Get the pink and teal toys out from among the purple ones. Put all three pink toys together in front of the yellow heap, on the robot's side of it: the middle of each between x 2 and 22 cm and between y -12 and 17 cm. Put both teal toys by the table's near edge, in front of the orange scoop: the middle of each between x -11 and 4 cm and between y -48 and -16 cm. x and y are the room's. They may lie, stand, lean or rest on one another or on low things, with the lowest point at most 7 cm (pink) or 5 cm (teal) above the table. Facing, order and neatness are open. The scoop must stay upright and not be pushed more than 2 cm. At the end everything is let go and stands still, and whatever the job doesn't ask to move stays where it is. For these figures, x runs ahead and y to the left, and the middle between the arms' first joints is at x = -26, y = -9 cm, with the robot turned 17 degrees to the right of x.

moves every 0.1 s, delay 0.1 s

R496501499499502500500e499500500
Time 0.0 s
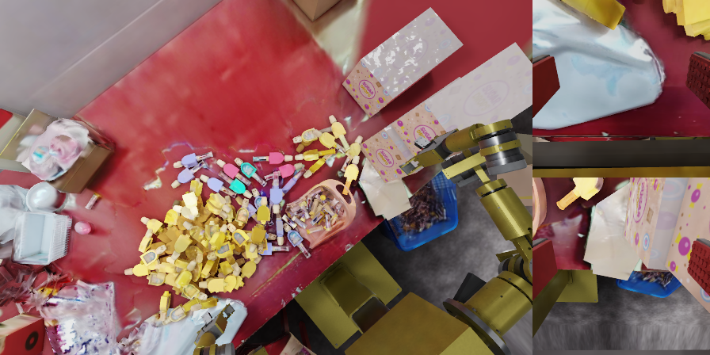C585 R617742288500600498576501565084e659714288 L456798146499600499575501567084e477768105

R484503497497507501500e495499499 L499502499
R471505496495514503500e490498498 L500502499
R459507495494520503500e486497496
R448510496492525503500e482495495
R441512498492530503500e479494494
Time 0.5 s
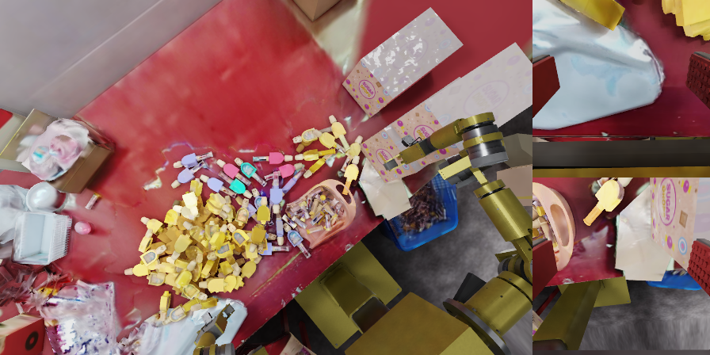C585 R599744286493599489592511538084e654712287 L456798146499600499575501567084e477768106

R439515502493533502500e478493493
R438517508493535501500e477491492
R439519513494536501500e476490491
R444521518496535500500e477491490
R450522521497534500500e478491489
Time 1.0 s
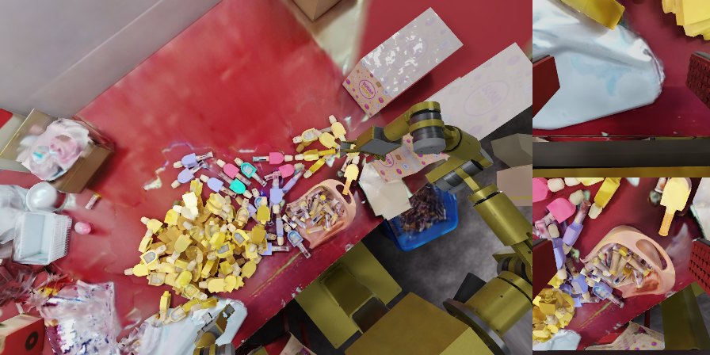C585 R565753292480597487594515469084e644707283 L456798146499600499575501567084e477768105

R457520524499531501500e481493490
R465518525500527501500e483493490
R474515522500522501500e486494492
R482511517501516501500e490496494
R490507509501509500500e494498496
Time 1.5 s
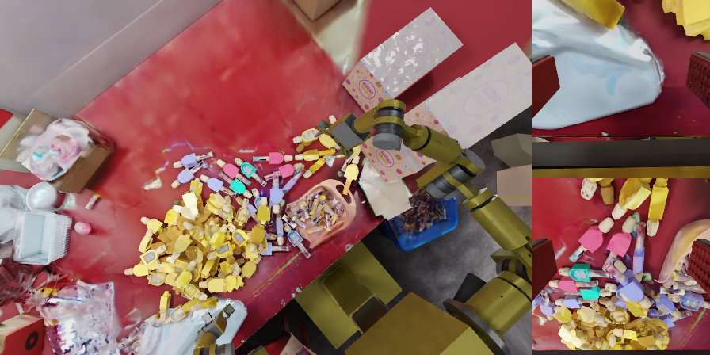C585 R548761305474596497568516428084e636703279 L456798146499600499575501567084e477768105

R496504502e496499498
R499502499
hold
R499502499
R499502499
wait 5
R498503502501499500500e499501500
R492512508504497501500e495506497
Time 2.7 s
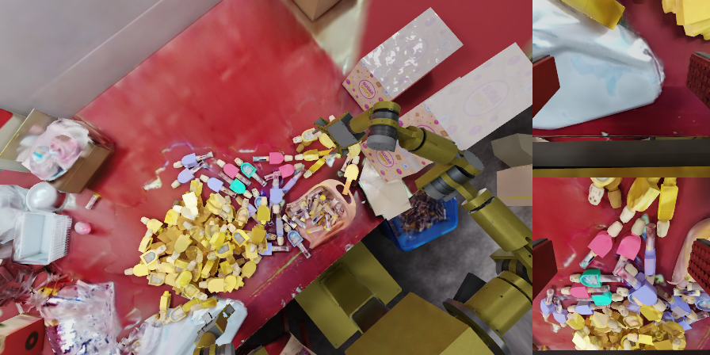C585 R547762306474597499566517427084e633704277 L456798146499600499575501567084e477768105

R484524516508495501500e491512495
R477535522512492500500e485516490
R471542525517489499500e481520487
R467545524520486498500e480524484
R462546522522481498500e479527481
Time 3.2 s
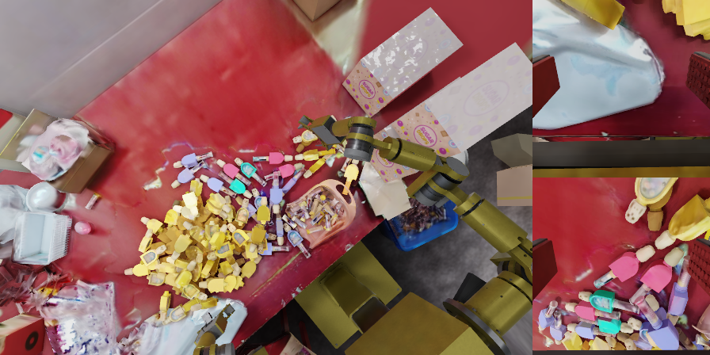C585 R533780319472594521578535448084e627713272 L456798146499600499575501567084e477768105

R457545517524477497500e479530479
R453541508526473496500e480531476
R449536495526470496500e483531475
R446533483525468496500e484530473
R445528470524467495500e484526471
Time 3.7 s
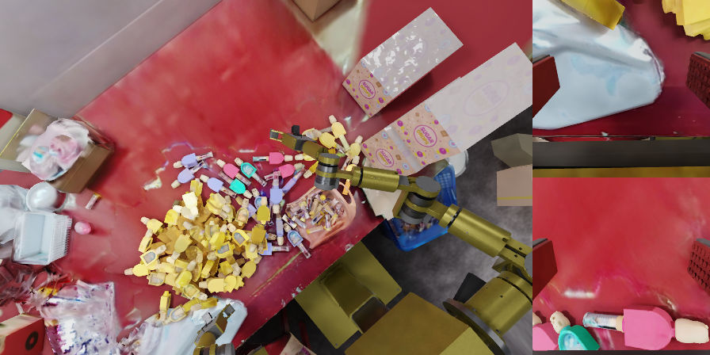C585 R506800321457578546590541515084e617728259 L456798146499600499575501567084e477768105

R446525457522468495500e486523471
R450522449520469496500e489521473
R457518448517472497500e492518478
R466514452514477498500e493513481
R477512462510483498500e495509485
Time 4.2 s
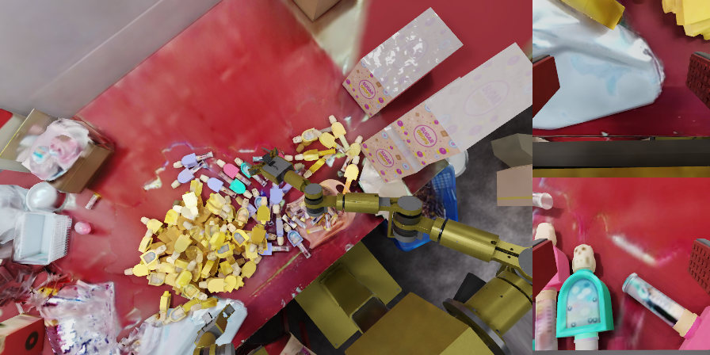C585 R481810296436564543567519572084e611738247 L456798146499600499575501567084e477768105

R487507476505490499500e496504490
R495502491501497500500e499501496
hold
hold
hold
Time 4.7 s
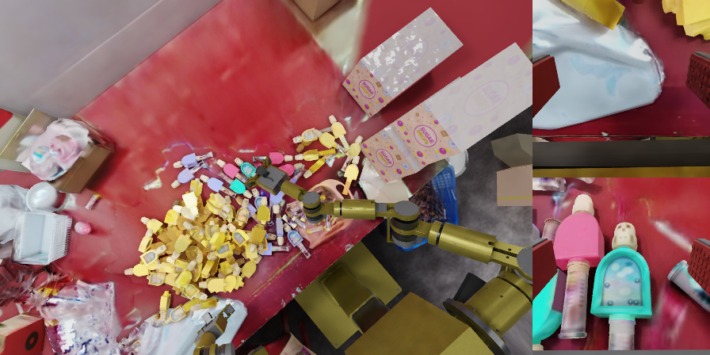C585 R478812290433563540561515578084e611740244 L456798146499600499575501567084e477768105

hold
R502501499
R504502497
R505503498
R504503498e504513495
R504502499e503513492
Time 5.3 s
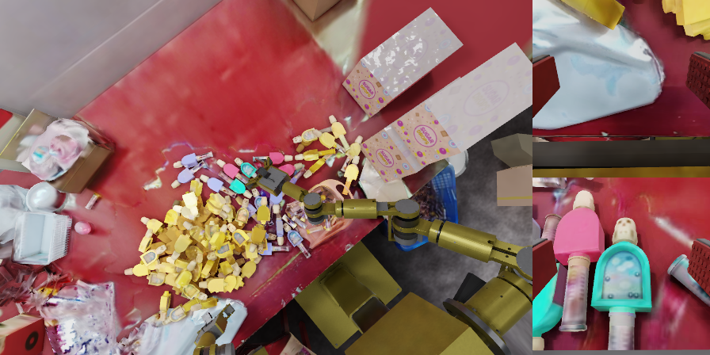C585 R480813290433562541561514578084e613743245 L456798146499600499575501567084e477768105

R503503496499501500500
R502502497
R501502499
R500503500
R500503500
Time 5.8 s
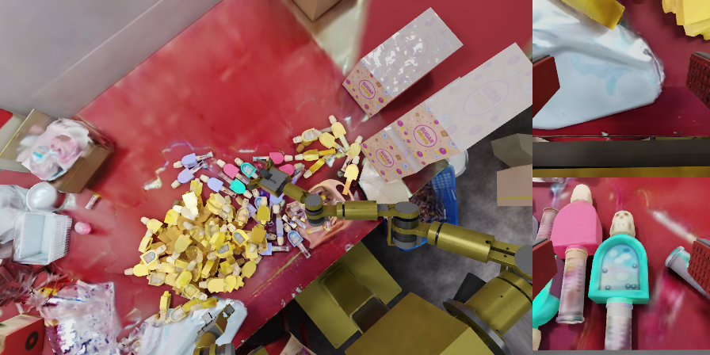C585 R480814289434563541561514578084e614747244 L456798146499600499575501567084e477768105

R501502500
R501502500e499504495
R500502500e499504494
R500503499
R500502499
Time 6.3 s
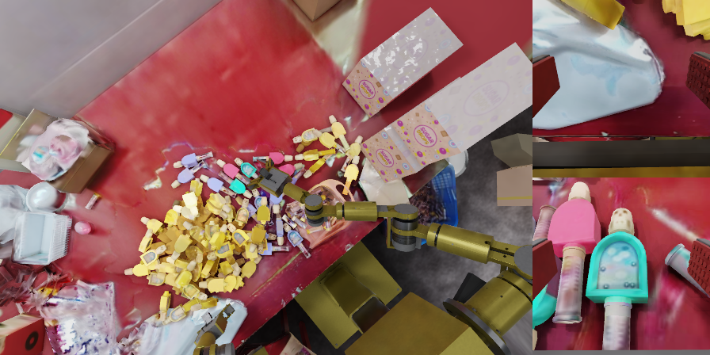C585 R480815289433563541561514578084e614748242 L456798146499600499575501567084e477768105

R501503499
R500503500
R500502500
R501503500
hold
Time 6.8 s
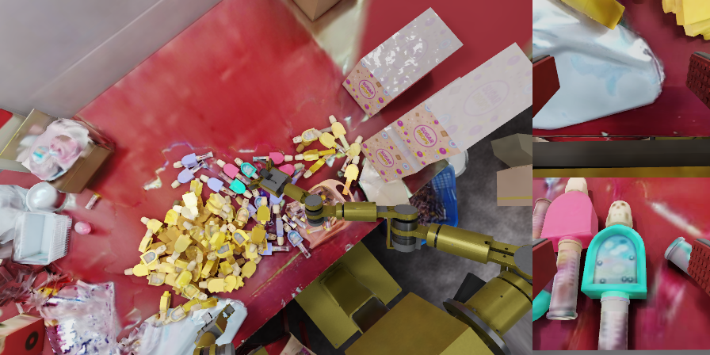C585 R481816289434563541561514578084e614748242 L456798146499600499575501567084e477768105

hold
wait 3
R500502500
R500504499
R501506499
R501507499
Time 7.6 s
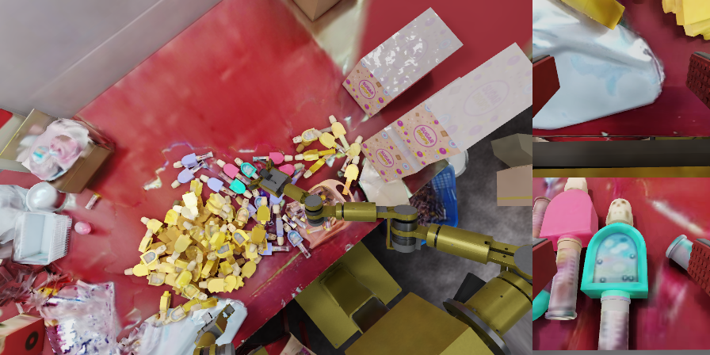C585 R481818289434563541561514578084e614748241 L456798146499600499575501567084e477768105

R500506499
R500505500
R500504500
R500504500
R500503500500501499460e496494500
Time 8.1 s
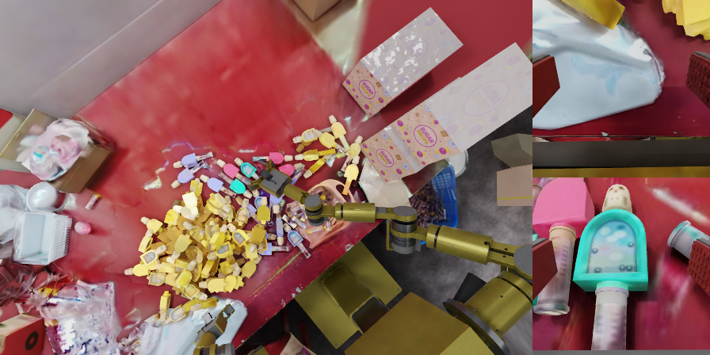C585 R481821288434563541561515578084e613748241 L456798146499600499575501567084e477768105

R500500500500501499460e497495501
R499498501501500500462
R500500500500500500482
R500500500500500500488
R500500500500500500488
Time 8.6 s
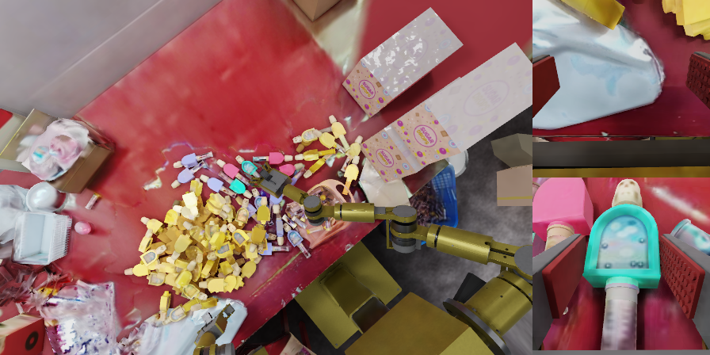C585 R481821289435563541562514577050e612746241 L456798146499600499575501567084e477768105

R500500500500500500488
R500497499
R501495499
R501490497
R502485495
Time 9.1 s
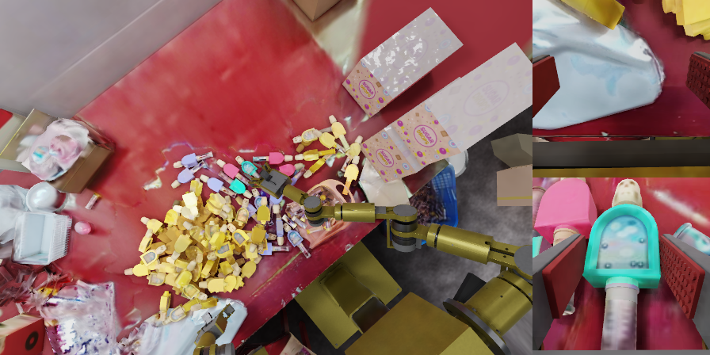C585 R481818288434563541562514577050e613748242 L456798146499600499575501567084e477768105

R502482494e508512500
R502481494e506511499
R502482495
R501480497
R504468498
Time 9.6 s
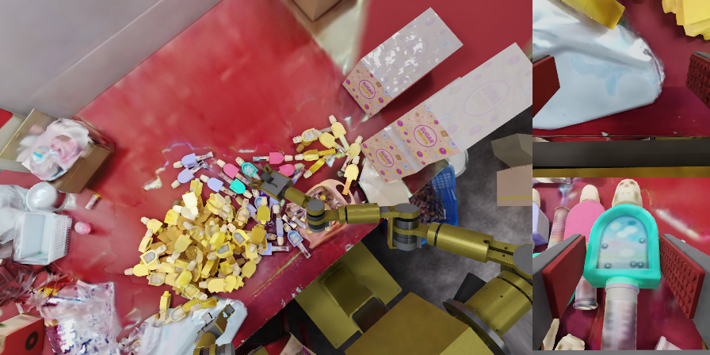C585 R482809285434563541562514577050e617751244 L456798146499600499575501567084e477768105

R506455497
R509452496
R513453495
R514455494
R515455494
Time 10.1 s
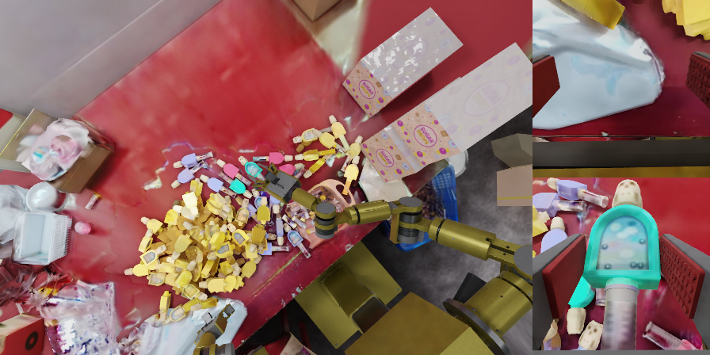C585 R488784282435563541562514577050e619750249 L456798146499600499575501567084e477768105

R508473496
R501493499
hold
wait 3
R501501504500501502490e504504501
R504504513500502507490e515515506
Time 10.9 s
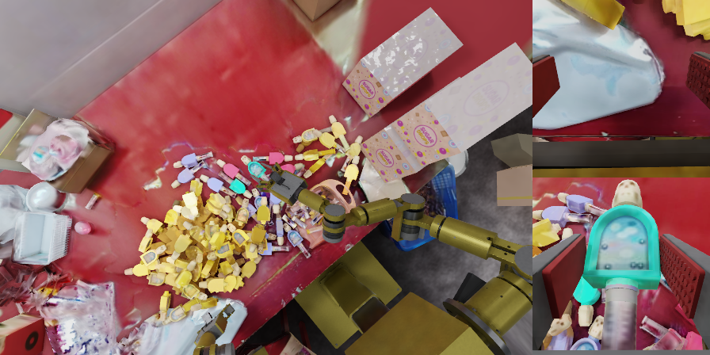C585 R491778282434562541562515577050e623751252 L456798146499600499575501567084e477768105

R511508521500503512490e531528512
R520512524500503516490e547538515
R529513518500501519490e562543514
R539513504499497519490e574542512
R546511484498493518490e582536508
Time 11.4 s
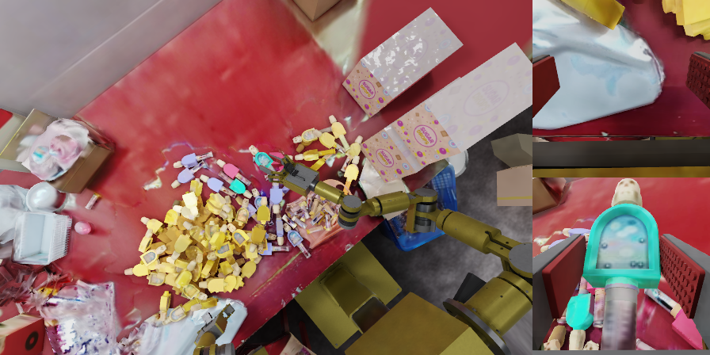C585 R502780290417538541555536576050e647766258 L456798146499600499575501567084e477768105

R550509464497489517490e585527504
R552508448496486513490e582517501
R551505438495484509490e574507499
R545503437494485507490e562501498
R537503448495488504490e546497499
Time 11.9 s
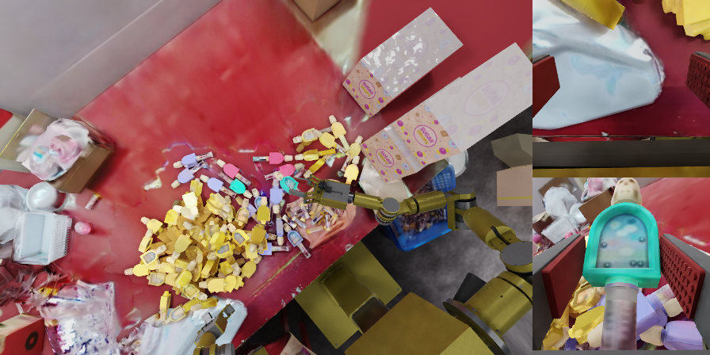C585 R527781262403518515523554581050e684776260 L456798146499600499575501567084e477768105

R523502469498493501490e527496500
R508501489e509498500
R502500498
hold
hold
